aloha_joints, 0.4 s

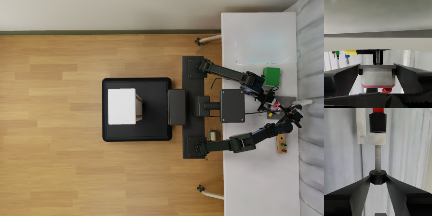R joints 16 121 77 33 -27 -4, 545 1 286, 71 68 -18, -69 72 0, 28. L joints -24 155 63 84 9 1, 497 14 54, 84 -52 -14, 52 85 0, 68. Camera -266 -50 1983, 2 2 -100, 100 1 2
[-0.413, 2.705, 1.094, 1.462, 0.165, 0.012, 0.81, 0.285, 2.110, 1.345, 0.570, -0.467, -0.061, 0.33]

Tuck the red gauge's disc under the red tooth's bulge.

[-0.416, 2.703, 1.091, 1.463, 0.165, 0.012, 0.59, 0.285, 2.108, 1.346, 0.570, -0.469, -0.060, 0.66]
